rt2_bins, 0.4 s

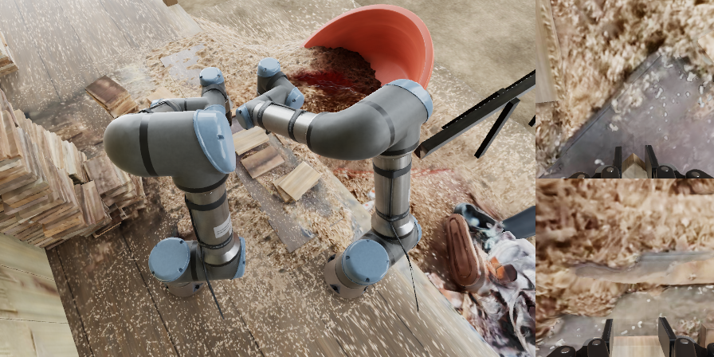R 579 13 37, -2 2 -100, -84 -54 0, 44. L 528 168 37, -2 -7 -100, 98 -21 0, 25. Camera -181 16 984, 48 -2 -88, 1 -100 2

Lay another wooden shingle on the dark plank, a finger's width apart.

0 128 127 125 128 128 128 125 128 128 125 128 128 128 255
